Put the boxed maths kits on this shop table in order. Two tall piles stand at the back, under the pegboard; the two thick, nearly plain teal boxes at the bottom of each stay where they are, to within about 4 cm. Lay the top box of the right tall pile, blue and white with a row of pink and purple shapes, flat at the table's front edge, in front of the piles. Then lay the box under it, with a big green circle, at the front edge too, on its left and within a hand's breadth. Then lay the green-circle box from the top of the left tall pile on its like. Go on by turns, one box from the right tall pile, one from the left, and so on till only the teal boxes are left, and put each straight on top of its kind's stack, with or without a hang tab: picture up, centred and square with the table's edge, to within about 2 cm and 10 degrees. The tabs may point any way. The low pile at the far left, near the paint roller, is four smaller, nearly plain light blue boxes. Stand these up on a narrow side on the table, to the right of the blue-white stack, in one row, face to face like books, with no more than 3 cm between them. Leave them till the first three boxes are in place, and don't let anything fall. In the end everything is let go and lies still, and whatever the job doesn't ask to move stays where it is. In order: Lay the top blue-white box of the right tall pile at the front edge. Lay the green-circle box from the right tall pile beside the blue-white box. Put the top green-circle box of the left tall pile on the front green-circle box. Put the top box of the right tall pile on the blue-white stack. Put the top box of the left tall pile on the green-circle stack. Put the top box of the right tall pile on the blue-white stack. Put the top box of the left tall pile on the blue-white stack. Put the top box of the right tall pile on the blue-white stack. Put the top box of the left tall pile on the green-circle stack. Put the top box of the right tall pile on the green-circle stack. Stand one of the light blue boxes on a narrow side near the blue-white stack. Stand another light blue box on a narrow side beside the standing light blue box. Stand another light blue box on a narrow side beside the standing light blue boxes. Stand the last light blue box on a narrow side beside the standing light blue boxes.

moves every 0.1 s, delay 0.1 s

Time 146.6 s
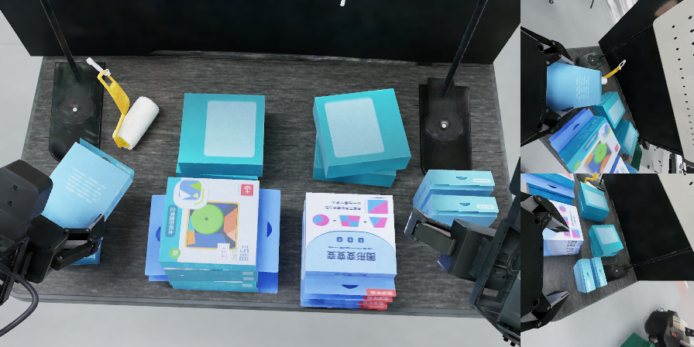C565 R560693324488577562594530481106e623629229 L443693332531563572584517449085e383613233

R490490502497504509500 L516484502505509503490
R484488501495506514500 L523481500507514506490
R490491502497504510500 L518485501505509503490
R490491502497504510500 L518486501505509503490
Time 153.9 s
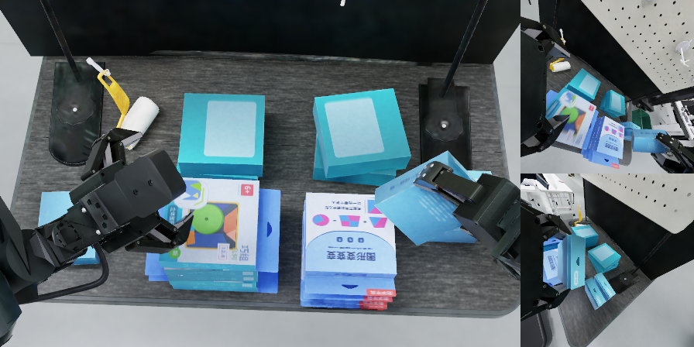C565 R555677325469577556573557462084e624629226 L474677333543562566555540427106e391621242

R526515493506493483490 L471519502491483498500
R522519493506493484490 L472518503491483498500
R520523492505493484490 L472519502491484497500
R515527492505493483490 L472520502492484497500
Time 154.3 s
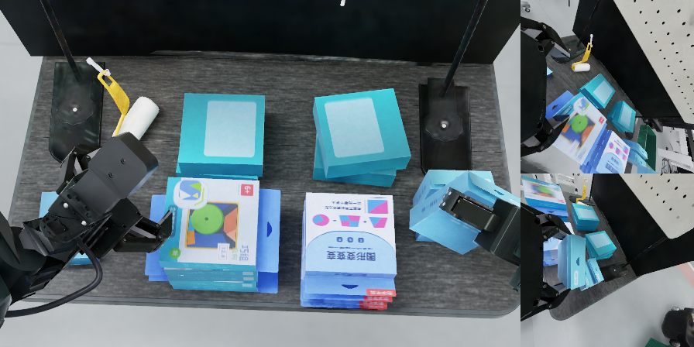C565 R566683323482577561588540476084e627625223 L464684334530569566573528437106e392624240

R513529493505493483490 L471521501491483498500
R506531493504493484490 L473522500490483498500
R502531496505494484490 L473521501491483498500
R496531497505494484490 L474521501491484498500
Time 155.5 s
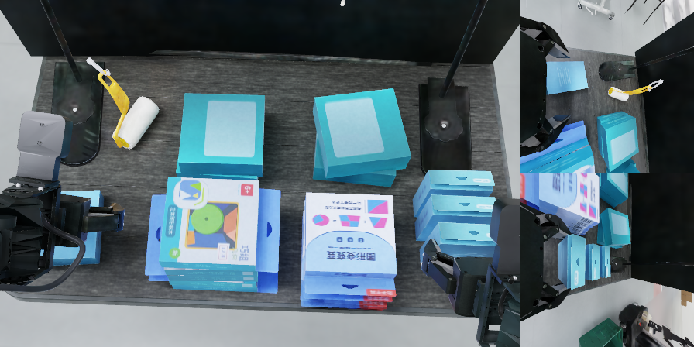C565 R568704320503571571600501495084e621634223 L440706334504587550599503487106e399634240

L490507499497495500500e505506499
L490508498496495499500
L490508498497495499500
L490507498497495500500
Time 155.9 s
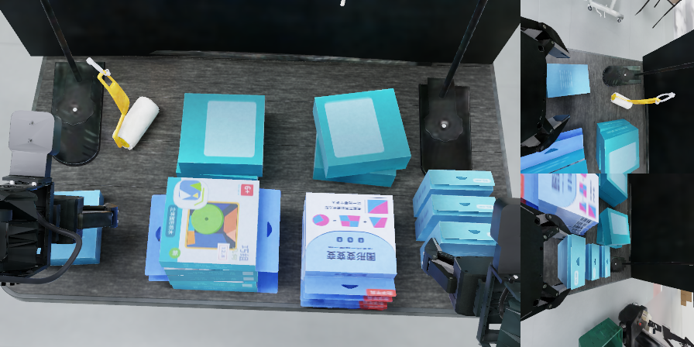C565 R569704320503570571600501495084e621634223 L437708334502589546600501494106e401636240

L491507498497495500500
L491507498497495500500
L491506499497496500500
L494504499498497500500
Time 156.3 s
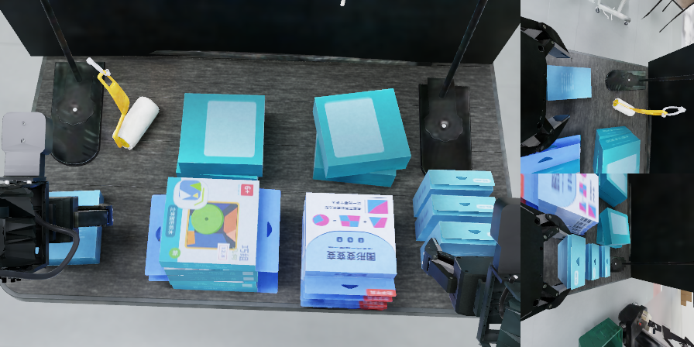C565 R569704320503570571600500495084e621634223 L435711334499590543600500500106e402637241

L495502500
L497501499
L496501499
L497501499
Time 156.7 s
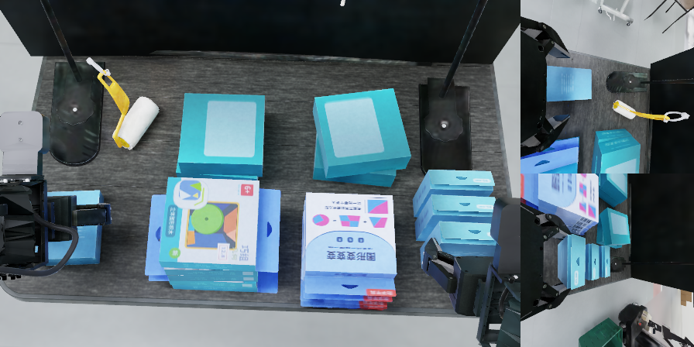C565 R569704320503570571600501495084e621634223 L434711334499591542600500502106e403637241

L497501499
L497501499
L498501499
L498501499
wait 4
R501508504 L498511506
R501516508 L497522512
R501517507 L500525514
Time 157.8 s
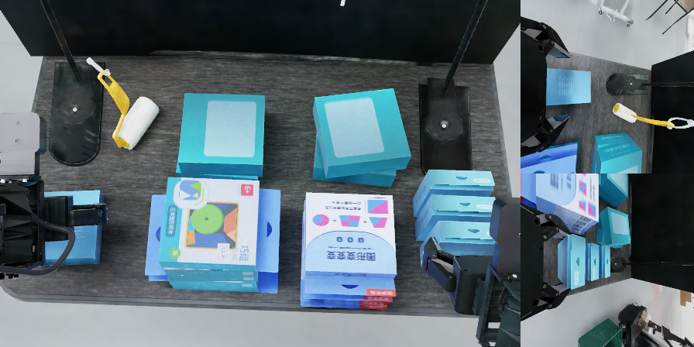C565 R569706321503570571600500496084e621635223 L432715335498591542600501503106e404637242

R500513506 L501523514
R500509503 L501520510
R500506501 L502518505
R500505500 L502512502500500500484
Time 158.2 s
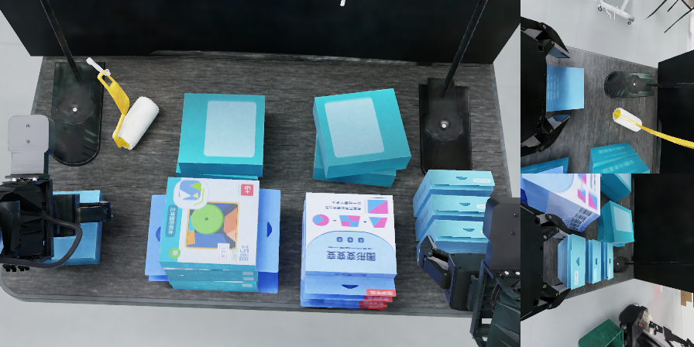C565 R569711323503570571600500495084e618637224 L431724340498591542600501503106e409639247

R499504500 L503506501500500500484
R499502500499500500517 L503502503501500499469
R499500500499500500517 L503501502501500499478
R499499499500500500519 L502500501500500500487
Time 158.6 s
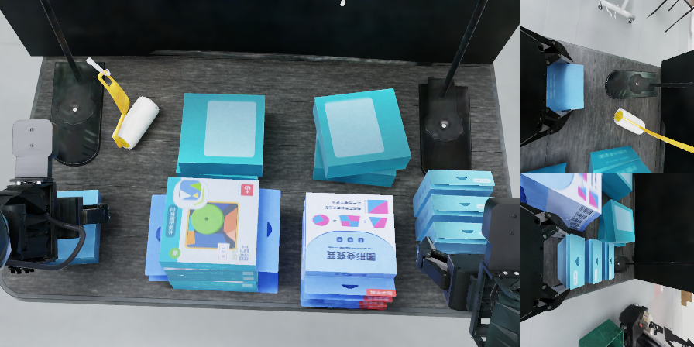C565 R569712323503571571600500495092e618637224 L431727340498591542600500503085e411639247

R499498498500500500509 L502500501500501500487
R500495494 L502496500500501500487
R500491490 L502493500
R499477480 L501481501
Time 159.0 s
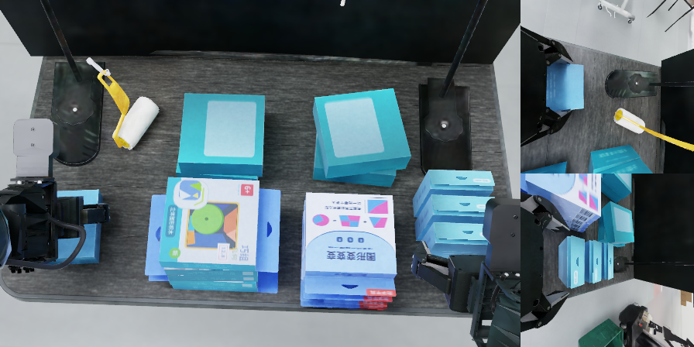C565 R569710322503571571600500495106e619636223 L432726340498591542600501502085e410639247

R498463472 L500470501
R497475482 L499478503
R496493495 L500492503
R499501499
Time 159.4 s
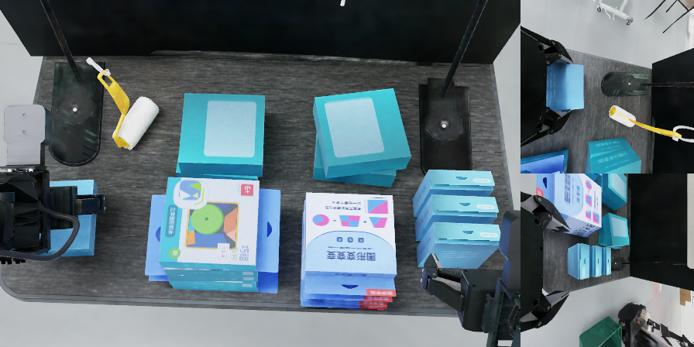C565 R569699314503570571600500496106e625630220 L432718340498591542600501503085e407637246

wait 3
R493495500499504506500 L509487501500495494490
R485488502497508512500 L517474501500490489490
R489489503499506509500 L510480502501493493490
R489488504500506509500 L512482501500493493490
